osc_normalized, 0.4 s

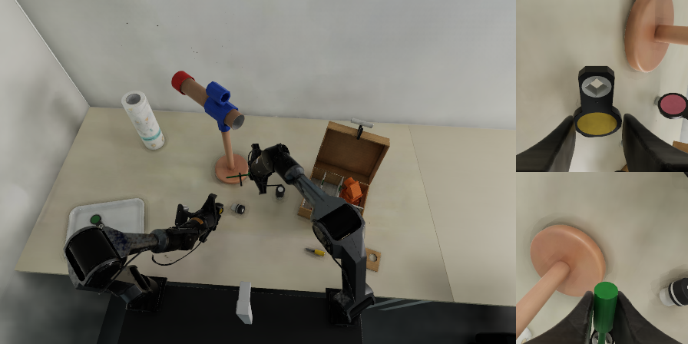R 384 1 132, 24 31 -92, -93 -22 -31, 15. L 260 111 83, 65 -30 -70, 67 -20 71, 35. Camera -97 -41 1021, 48 2 -88, 6 -100 1

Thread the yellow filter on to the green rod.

[-0.041, 0.042, 0.046, 0.028, -0.068, 0.140, 1.00, -0.068, -0.125, 0.094, 0.205, -0.288, -0.302, 1.00]
